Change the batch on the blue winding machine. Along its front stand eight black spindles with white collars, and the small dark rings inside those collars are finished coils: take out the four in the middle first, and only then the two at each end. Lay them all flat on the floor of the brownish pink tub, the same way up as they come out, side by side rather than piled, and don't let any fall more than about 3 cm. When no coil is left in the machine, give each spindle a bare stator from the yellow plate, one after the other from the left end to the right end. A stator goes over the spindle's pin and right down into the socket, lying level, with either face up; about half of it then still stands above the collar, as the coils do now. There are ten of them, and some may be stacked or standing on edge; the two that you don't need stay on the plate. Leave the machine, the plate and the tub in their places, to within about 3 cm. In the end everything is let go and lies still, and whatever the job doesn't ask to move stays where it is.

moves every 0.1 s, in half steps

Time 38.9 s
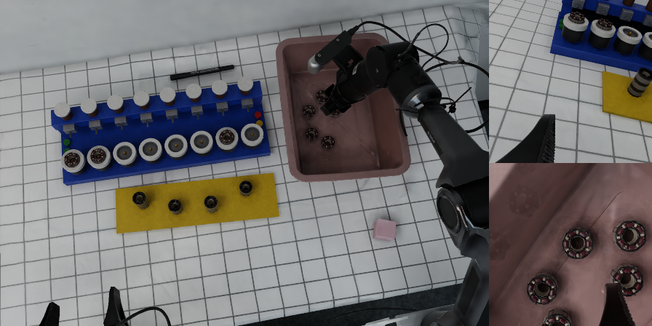C573 R545720352480596521574501567034 L437705258490536593596480519100

R396396458507496503500
R370432445505492505500
R355464440505492505504
R352476441505494505500
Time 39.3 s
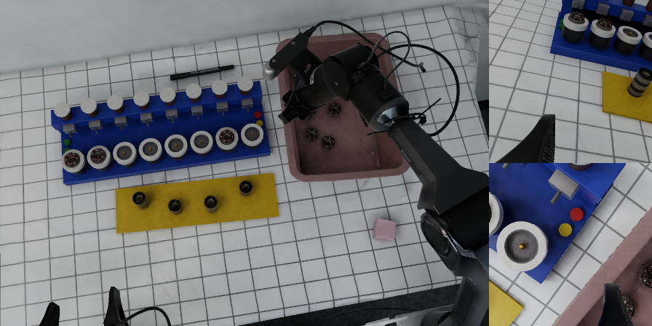C573 R520707342476594524570500571036 L437705258490536593596480519100

R352486445505496505500
R351494449503496505500
R376524458500496500500
R401550465497498493500
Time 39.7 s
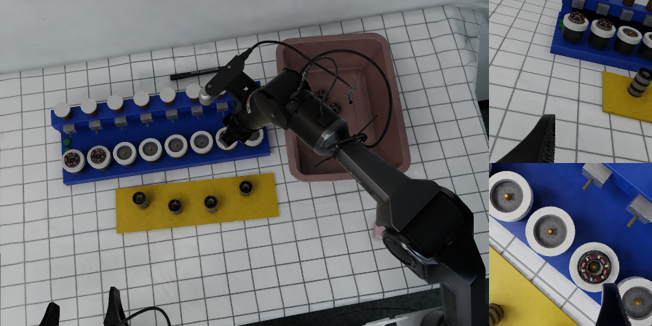C573 R495709333472593523566501575037 L437705258490536593596480519100

R449566480494500491500
R485566495494504489500
R505548505497504493500
R506532509
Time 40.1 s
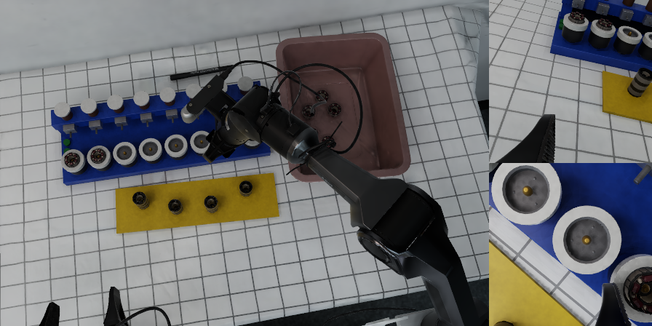C573 R490720330476595519566501575037 L437705258490536593596480519100

R504518509
R504508509
R507502507
R507500507
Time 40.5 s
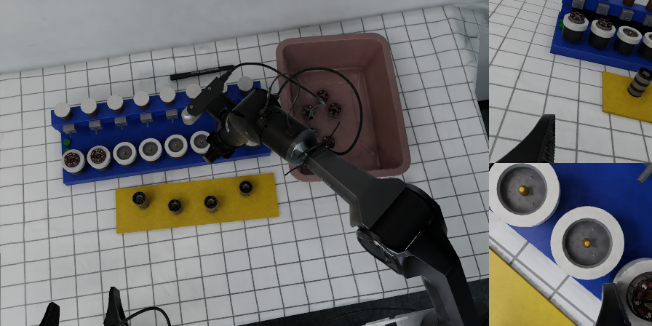C573 R490721330476595520566501575037 L437705258490536593596480519100

R507500507
R507498507
R505498505
R503498505
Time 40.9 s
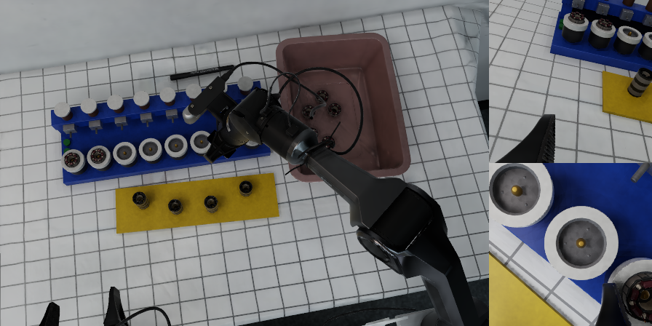C573 R491721331477595520566500575037 L437705258490536593596480519100

hold
hold
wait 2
R500498500500500500477
R500498500500500500477
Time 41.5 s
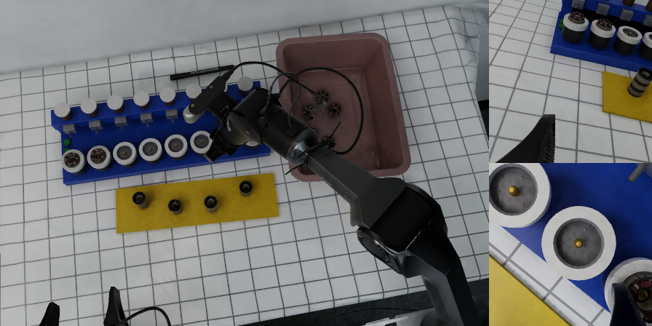C573 R491721331477595521567500574025 L437705258490536593596480519100

R500498500500500500489
R500498500500500500491
R500498500500500500491
R500498500500500500490
R500478500
R500460500
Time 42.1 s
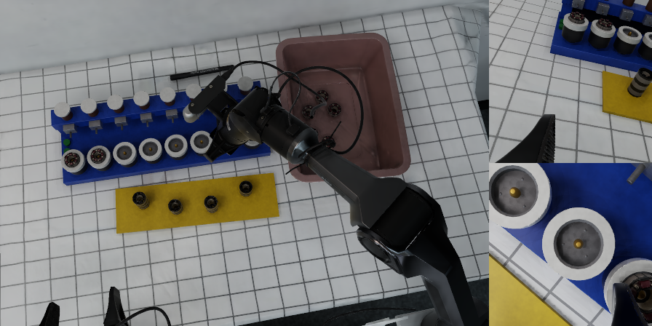C573 R491720331477595521567500574024 L437705258490536593596480519100

R507422503505500505490
R513390507512500512490
R560404536512500510490
R604428565513500507490
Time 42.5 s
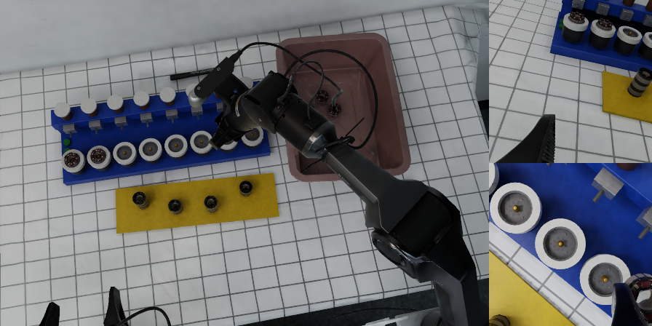C573 R496706335473593526568499574024 L437705258490536593596480519100

R637466581508498502490
R644492587506496499490
R640496586506494501490
R635496583506494501490
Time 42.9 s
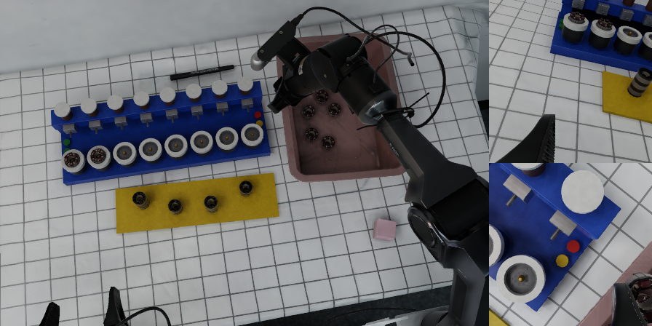C573 R522705351474592529568496573024 L437705258490536593596480519100

R629502580508494502490
R625512579508494500490
R603546567500494498490
R584576559492494498490
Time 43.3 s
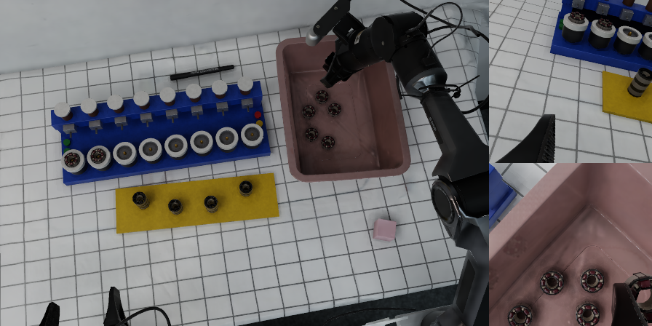C573 R544709364475592530568494574024 L437705258490536593596480519100

R545606533486496497490
R514620513484496497490
R496606501488496500490
R488590498490496500490
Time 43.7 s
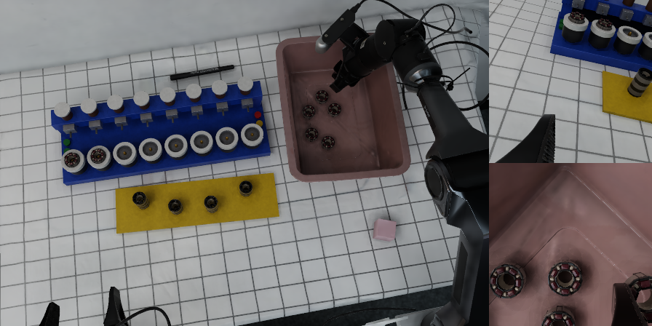C573 R549725367477595523567498574024 L437705258490536593596480519100

R489566496496496501490
R490548498
R488528498
R488516498
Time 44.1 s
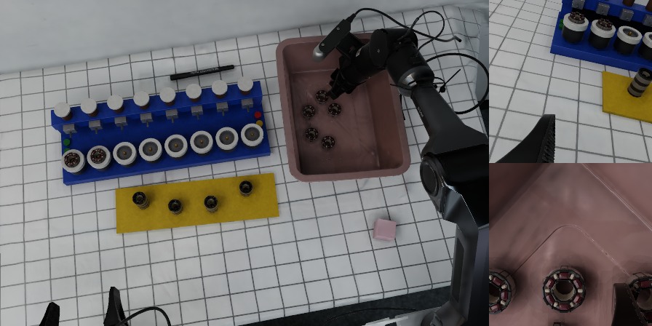C573 R549733367478595521567499574024 L437705258490536593596480519100

R489508496
R489508496
R489508494
R491506494
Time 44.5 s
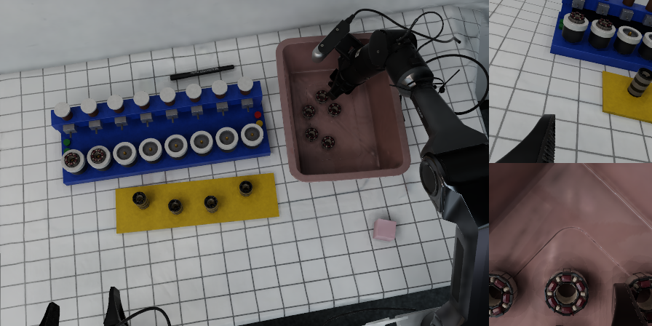C573 R549734367477595521566499575024 L437705258490536593596480519100

R493506497
R496502499
hold
hold
hold
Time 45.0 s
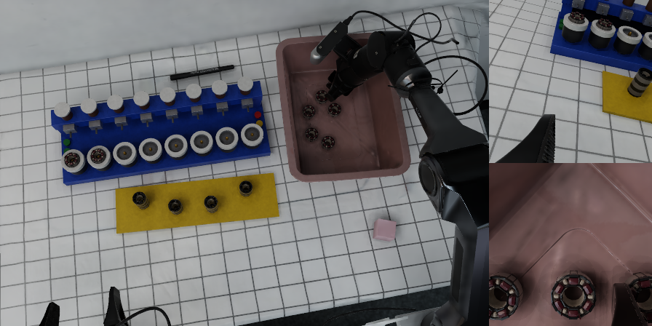C573 R548734366476595521566500575024 L437705258490536593596480519100

R500498500500500500514
R500498500500500500509
R500480500500500500505
R500460500
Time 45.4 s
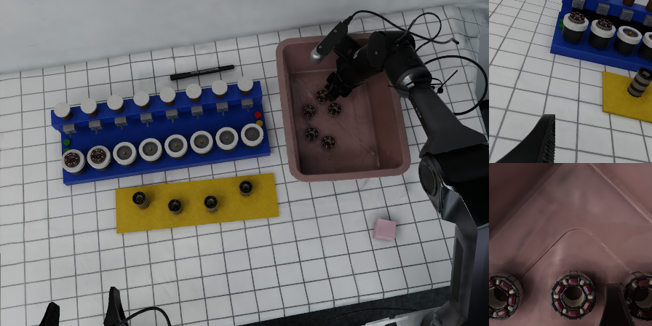C573 R548734366476595521566500575034 L437705258490536593596480519100

R500418500504500501500
R502380500509502504500
R474356489515502505500
R447350480519502506500
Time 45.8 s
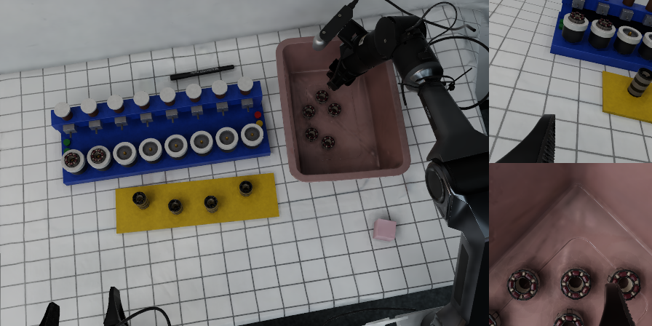C573 R545718366474593526566498575034 L437705258490536593596480519100

R404390461518496514500
R376428448518490522500
R361464441516490523500
R350480441514492525500
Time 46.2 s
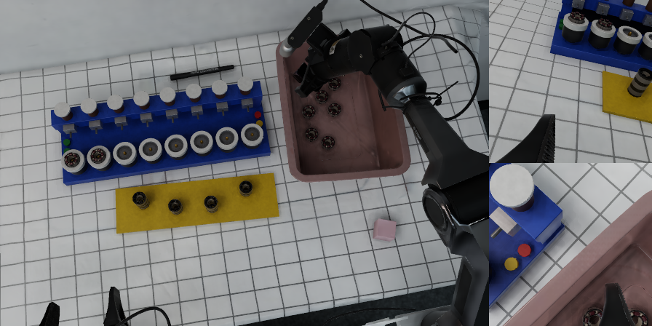C573 R525707358463587532561497579034 L437705258490536593596480519100

R348484442512494525500
R348480444514494525500
R350480445514494525500
R350478445514494525500
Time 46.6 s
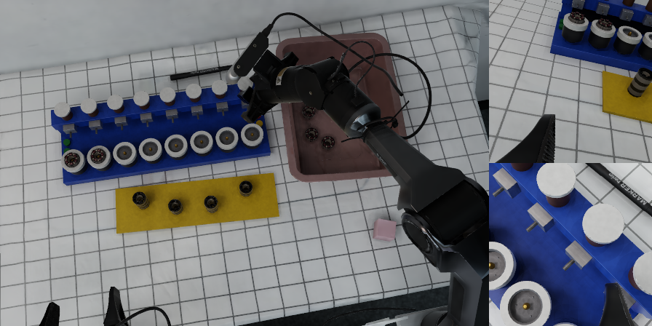C573 R502707349452581535557498582034 L437705258490536593596480519100

R350482445512494525500
R348490444510494524500
R347492446512494525504
R347488448514494525505
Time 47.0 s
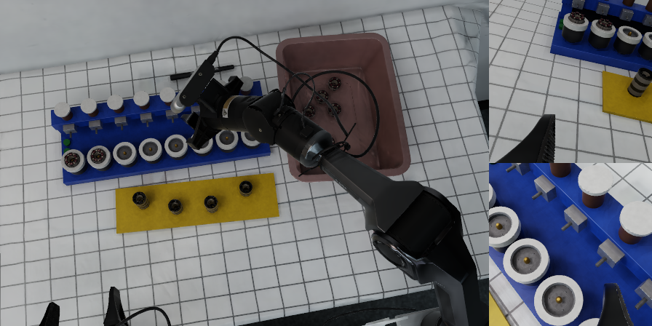C573 R472706337439570537552501585036 L437705258490536593596480519100

R349486451514494523500
R349484451514494523500
R351484451514492525500
R351486449516492525500
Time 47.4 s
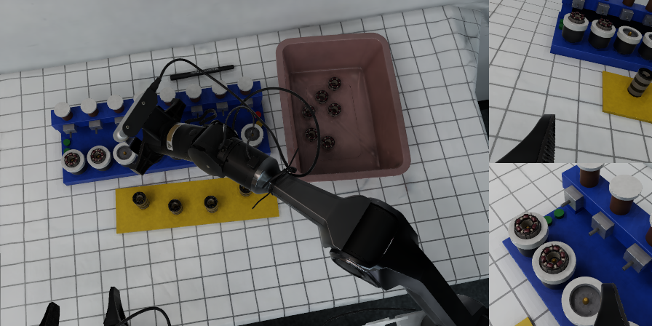C573 R446706327429559538547501588038 L437705258490536593596480519100

R373514459512494521500
R394542469509496516500
R437558488504500509500
R473560505
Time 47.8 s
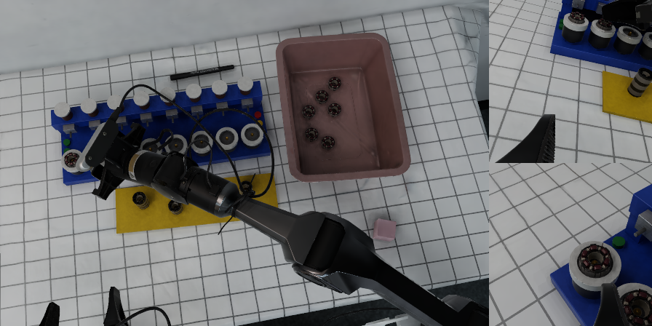C573 R430716320424553537544501590038 L437705258490536593596480519100

R493542513
R497522514505502505500
R500506512
R502500511
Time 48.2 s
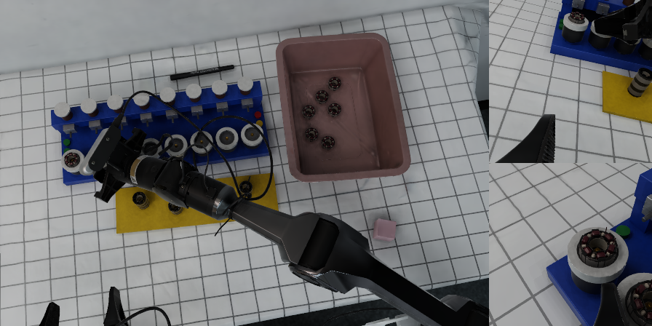C573 R429721321423552538545501589038 L437705258490536593596480519100

R502498509
R504496509
R502496509
R502496509
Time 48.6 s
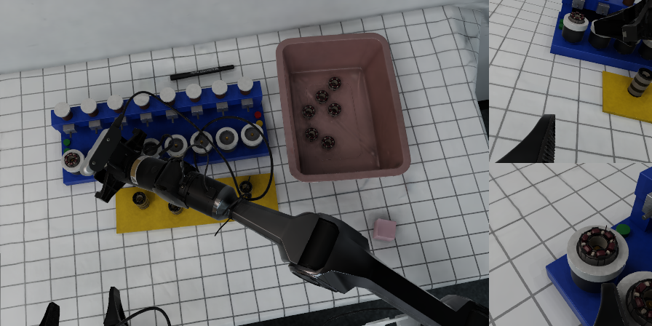C573 R429721321423552538545501589038 L437705258490536593596480519100

R502494509
R503494507
R501496504
R502496502
